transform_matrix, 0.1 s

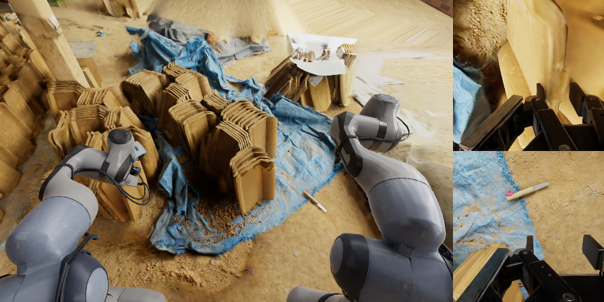R 508 -463 382, -1 0 -100, -94 -34 1, 60. L 484 482 306, 16 36 -92, -9 93 35, 34. Camera -52 -12 1113, 66 4 -75, 4 -100 -1
right matrix: 0.340 -0.940 -0.006 0.508 -0.940 -0.340 0.000 -0.463 -0.003 0.006 -1.000 0.382; gripper: 0.060
left matrix: -0.982 -0.093 0.164 0.484 -0.027 0.931 0.365 0.482 -0.187 0.354 -0.916 0.306; gripper: 0.034

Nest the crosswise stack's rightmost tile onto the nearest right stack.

right matrix: 0.342 -0.940 -0.006 0.509 -0.940 -0.342 -0.001 -0.463 -0.001 0.006 -1.000 0.382
left matrix: -0.978 -0.092 0.188 0.491 -0.049 0.974 0.219 0.482 -0.203 0.205 -0.957 0.301; gripper: 0.027
